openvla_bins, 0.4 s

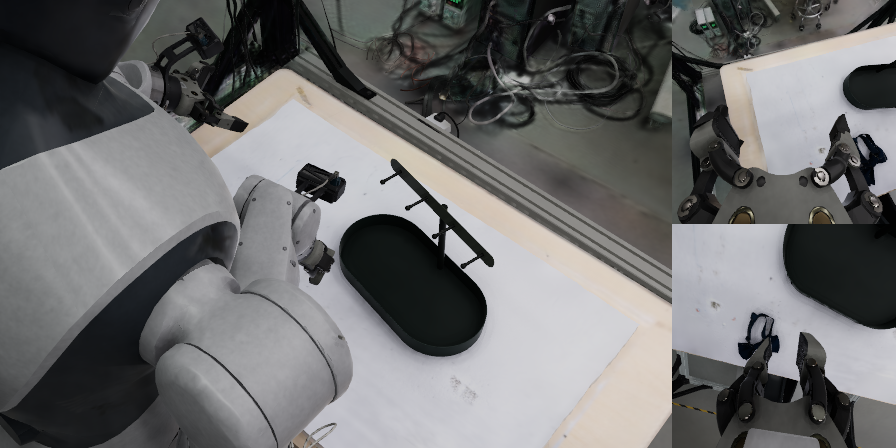R -42 59 1294, 14 27 95, 89 39 -25, 35. L -180 -203 1406, 71 2 71, 52 66 -54, 121. Camera 1186, 0 -61 -79

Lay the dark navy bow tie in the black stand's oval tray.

110 131 142 120 125 130 72 128 128 128 128 128 128 255
